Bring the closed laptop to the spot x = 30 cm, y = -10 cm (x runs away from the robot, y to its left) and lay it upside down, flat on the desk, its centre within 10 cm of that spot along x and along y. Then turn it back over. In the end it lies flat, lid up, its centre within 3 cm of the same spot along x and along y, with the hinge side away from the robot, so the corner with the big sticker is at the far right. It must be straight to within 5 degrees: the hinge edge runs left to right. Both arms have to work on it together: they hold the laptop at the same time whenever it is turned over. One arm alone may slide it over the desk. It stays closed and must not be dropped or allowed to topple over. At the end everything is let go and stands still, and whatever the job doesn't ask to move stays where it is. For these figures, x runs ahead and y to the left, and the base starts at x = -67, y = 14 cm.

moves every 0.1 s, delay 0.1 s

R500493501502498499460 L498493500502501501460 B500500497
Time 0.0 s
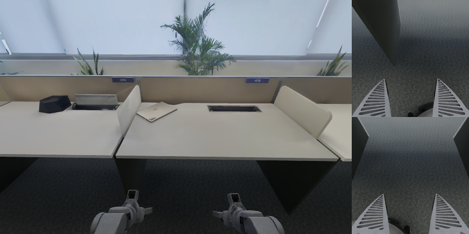C533 R568718345504587549600498497119e553611226 L451716350500586551600500499119e437611230 E500533

R500486501505496498460 L497487500505503502460
R497470505511492495460 L494471504510507506460
R494457507515489492460 L492459506514510509460
R491444511519486489460 L492445509519511512460
R490435514521484487460 L491438510521512514460
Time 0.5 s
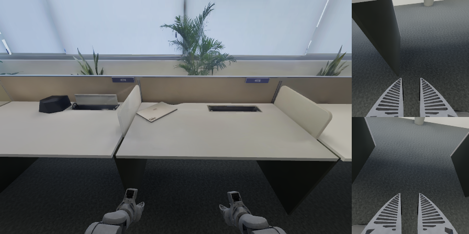C533 R566700350504574567598485510026e558609215 L448698354498574567599513488026e431608221 E500533

R491430516523485485475 L491434512522512516475
R492429518524486484495 L490433513522511518500
R488430523521484479500 L482434518519510523500
R486430528518483475500 L472435523515509527500
R482441534510480470500 L454448529505507531500
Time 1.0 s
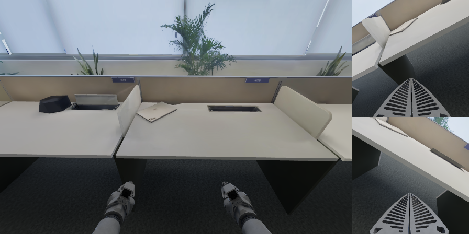C533 R561665361502543590581447524000e573604206 L439665363492544590583552482000e417600214 E500533

R480452539503479465500 L441461532496505534500
R480466540497478464500 L432473534489505533500
R481474539494477465500 L430480534485505530500
R484482533494479469500 L437485530485505525500
R487485528495481473500 L444488526486505522500
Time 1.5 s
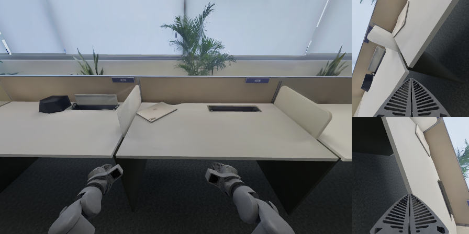C533 R547652376492552585522418553000e593605228 L409655378476552582544581461000e399593233 E500533

R490493516496487483500 L462494516490504514500
R496498509498492490500 L476496509493503508500
R497502502498496495500 L490500502496501504500
L496499501
hold
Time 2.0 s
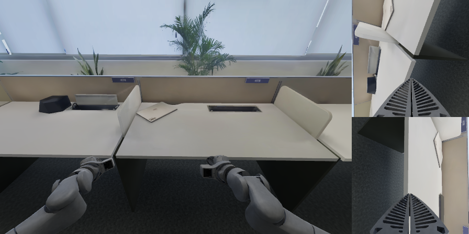C533 R544651380490558581500419558000e601602243 L399654382472557577530581450000e390584246 E500533

R500502499
R500502499
hold
hold
hold
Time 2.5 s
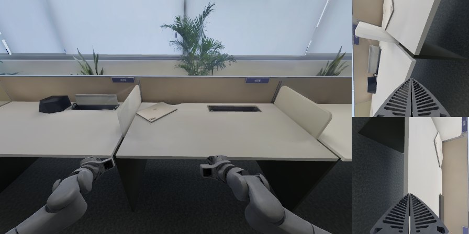C533 R544651380490558581500419559000e601602244 L398654382471557577530581450000e391584247 E500533

B505499500
B510497499
B514496499
B518494500
B520493500
B521493500
B521492500
B521492499
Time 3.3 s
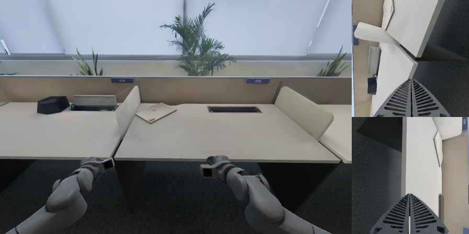C532 R544643384489558580499419559000e603594249 L398646384470557576531581451000e393575248 E500533

B521492499
B521492500
B521493500
B521493500
B521493499
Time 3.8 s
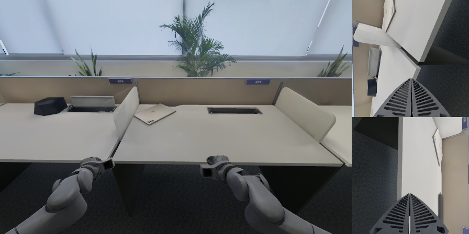C532 R543651379489558580499419559000e601602243 L397654380470557576530581451000e391584244 E500533

B521492499
B521492500
B520492500
B520492500
B520492500
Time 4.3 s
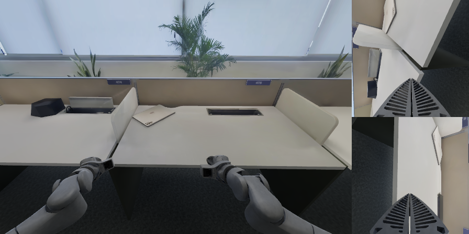C532 R543649381489558580499419559000e601600245 L397652382471557576530581451000e390581246 E500533

B521492499
B521492499
B521492500
B521492500
B521493500
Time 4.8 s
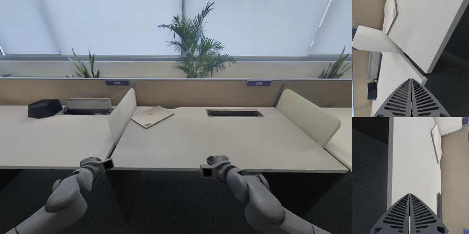C532 R542646379488558580498419559000e603597244 L396649377469557576531581451000e392579241 E500533

B521493500
B521493499
B521492499
B521492500
B521492500
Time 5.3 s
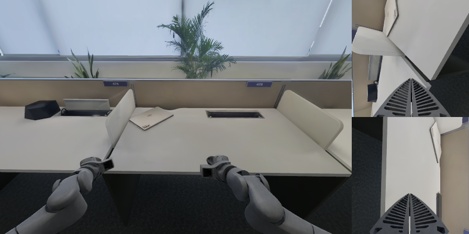C532 R546646383489558580499419559000e605596247 L400649382470557576531581451000e395578246 E500533

B521492500
B521492500
B520492499
B520492499
B520492500
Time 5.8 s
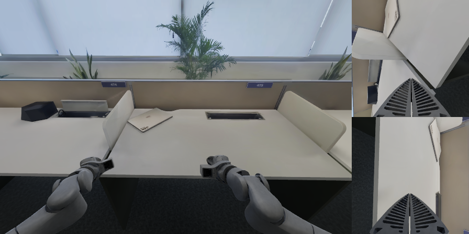C532 R545649381489558580499419559000e603600245 L399652381470557576530581451000e393581245 E500533

B521493500
B521493500
B521493500
B521492499
B521492500
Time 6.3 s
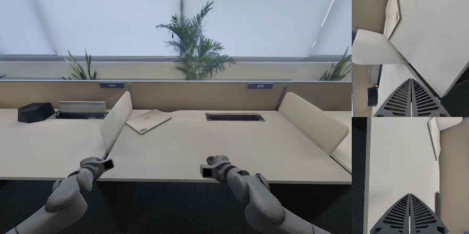C532 R541649379489558580499419559000e600600243 L395652379470557576531581451000e390582243 E500533

B521492500
B521492499
B521492500
B521492500
B521492500
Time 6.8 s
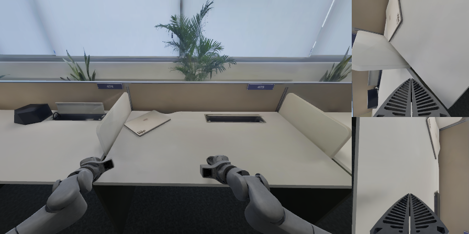C532 R545650381488558580499419559000e604601245 L399653380470557576531581451000e394583244 E500533

B521492499
B521493499
B521493500
B520493500
B520492499
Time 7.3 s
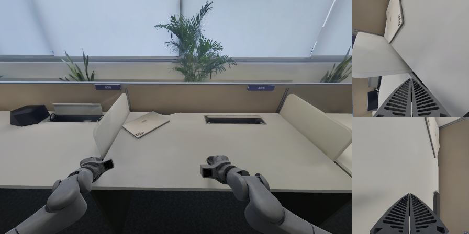C532 R540647378489558580499419559000e599597243 L394650378470557576531581451000e389579242 E500533

B520492499
B521492500
B521492500
B521492500
B521492500
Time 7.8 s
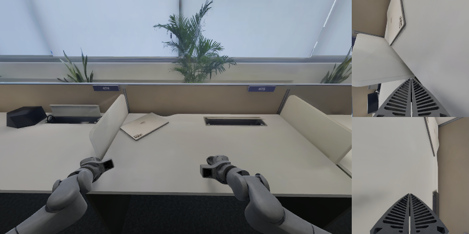C532 R544649381488558580499419559000e604600245 L398652380470557576531581451000e393581244 E500533

B521492500
B521492499
B521493499
B521493500
B521493500
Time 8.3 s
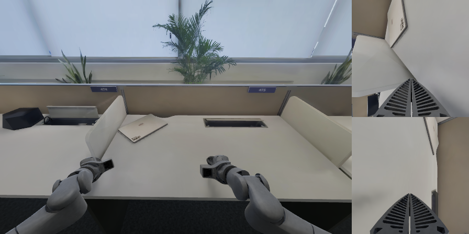C532 R544649380489558580499419559000e602600244 L398652381471557576530581451000e392582245 E500533

B521492500
B521492500
B520492499
B520492499
B520492500
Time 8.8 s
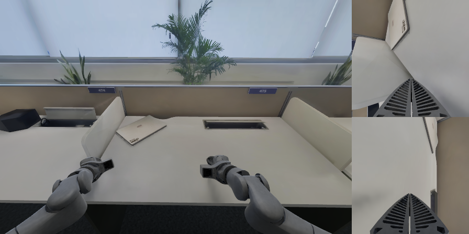C532 R543648381488558580499419559000e603599246 L397651380469557576531581451000e393581244 E500533

B521492500
B521492500
B521492500
B521493499
B521493499
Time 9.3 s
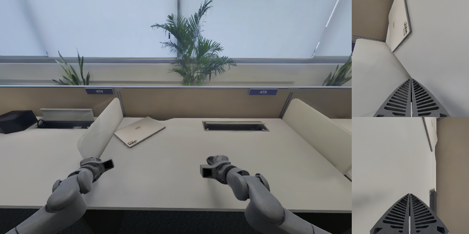C531 R542648383489558580499419559000e600598247 L396651383470557576530581451000e390580247 E500533

B521493500
B521492500
B521492500
B521492500
B521492499
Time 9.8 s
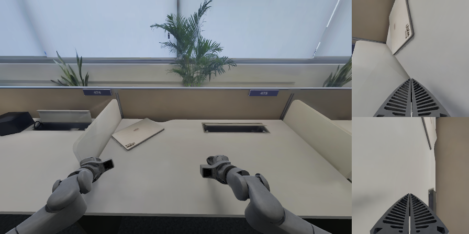C532 R545648381489558580499419559000e603599245 L399651382471557576530581451000e393581246 E500533

B521492500
B521492500
B521492499
B520492499
B520493500
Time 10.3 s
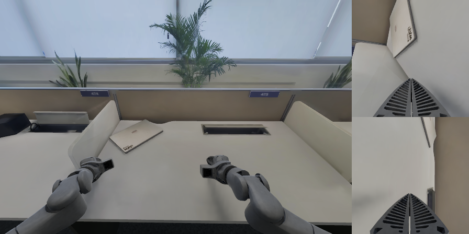C532 R545648382489558580499419559000e603599246 L399651382470557576530581451000e393581246 E500533

B520493500
B521493500
B521492500
B521492499
B521492499
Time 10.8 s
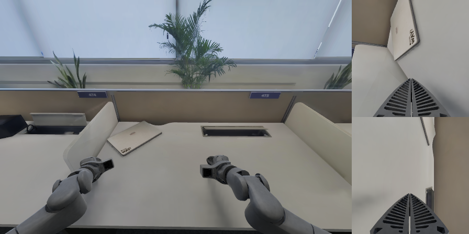C532 R544649380489558580499419559000e602600244 L398652380470557576530581451000e392582244 E500533

B521492500
B521492500
B521492500
B521492500
B521492499
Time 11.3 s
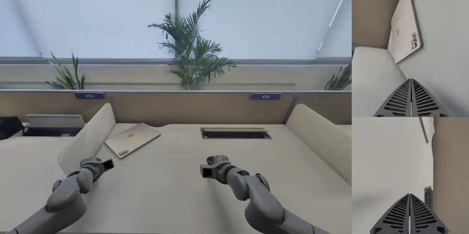C532 R544648382490558581500419559000e602598245 L398651383471557577530581450000e391580247 E500533

B521493500
B520493500
B520493499
B520492499
B521492500
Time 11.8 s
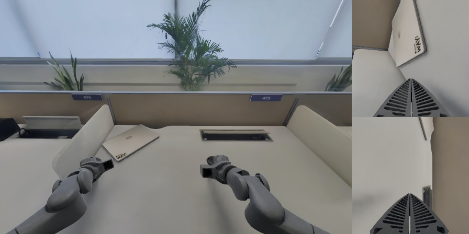C532 R544651382489558580499419559000e602601246 L399654383471557577530581450000e392583247 E500533

B521492500
B521492500
B521492499
B521492499
B516494500
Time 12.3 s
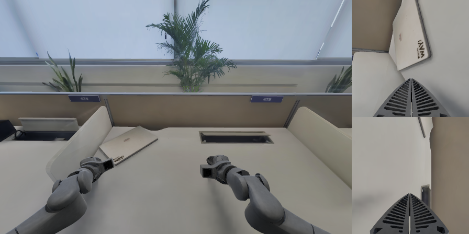C532 R547648382489558580499419559000e606598246 L402651381470557576531581451000e396580245 E500533

B511495500
B507497500
hold
hold
hold
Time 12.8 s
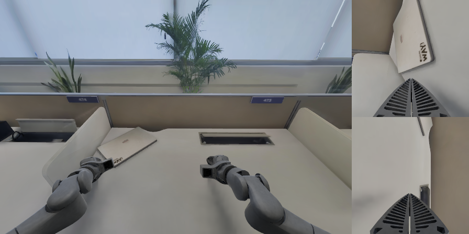C532 R542649379490558581500419559000e599600242 L396652381471557577530581450000e388582246 E500533

hold
L496502505
L492503510
L488507519
L483510525
L481512529
L481512529
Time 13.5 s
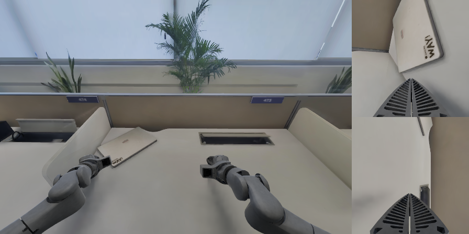C532 R542649379490558581500419559000e599600242 L388657389471558576529581450000e389582250 E500533

L483513529
L484514529501501499500
L493516521
L502518512
L507517505
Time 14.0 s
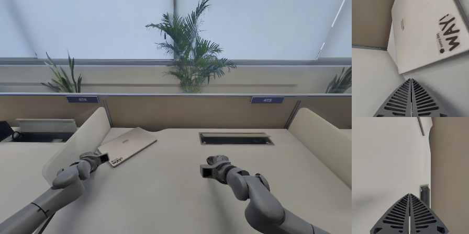C532 R542649379490558581500419559000e599600242 L382665400471557577529581450000e392584258 E500533

L505511502
L504505502
L504504500
L504503499
L504503499
